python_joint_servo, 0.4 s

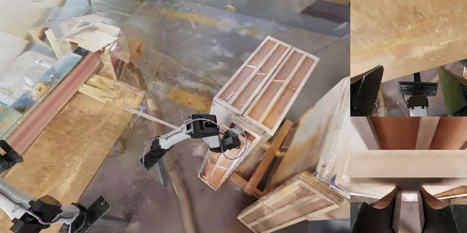R joints -133 133 57 34 -36 -31, -251 -629 -81, 3 -84 -54, -100 -6 4, 24. L joints 11 85 110 -86 5 9, 278 272 309, 50 0 -87, 1 -100 0, 87. Camera -335 -32 1060, 35 -36 -86, -72 -69 0
right.servo_j([-2.315, 2.315, 0.998, 0.588, -0.636, -0.536])
right.gripper.move(0.024)
left.servo_j([0.184, 1.480, 1.925, -1.502, 0.089, 0.153])
left.gripper.move(0.087)

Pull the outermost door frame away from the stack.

right.servo_j([-2.247, 2.194, 0.852, 0.662, -0.611, -0.443])
right.gripper.move(0.000)
